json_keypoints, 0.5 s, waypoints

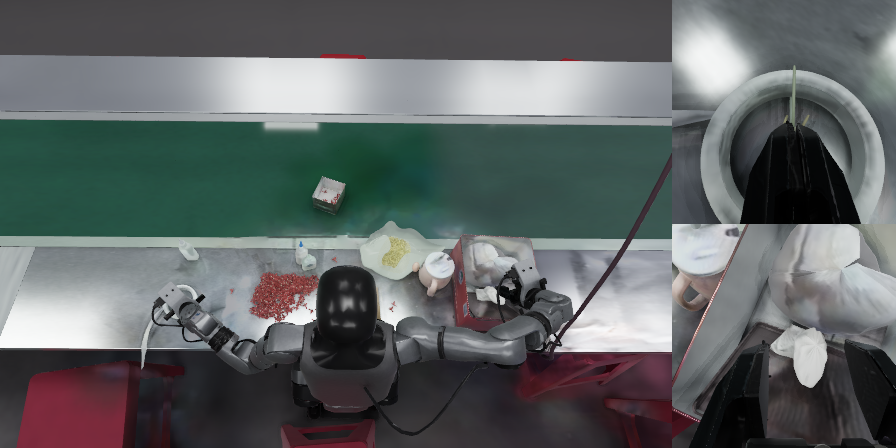R 178 -418 174, 57 22 -79, 35 -93 -1, 44. L 167 494 22, 50 58 -64, 77 -64 1, 1. Camera -183 35 1167, 47 0 -88, 2 -100 1
{"right": {"points": [109.8, -444.8, 269.4, 166.7, -388.1, 174.5, 189.5, -448.4, 174.1]}, "left": {"points": [107.8, 424.1, 98.9, 175.3, 487.5, 22.0, 159.4, 500.9, 21.8]}}

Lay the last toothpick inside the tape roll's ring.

{"right": {"points": [109.2, -444.8, 268.3, 165.9, -387.9, 173.5, 189.0, -448.6, 173.1]}, "left": {"points": [103.0, 426.3, 99.4, 168.9, 492.1, 23.1, 153.3, 504.6, 23.1]}}
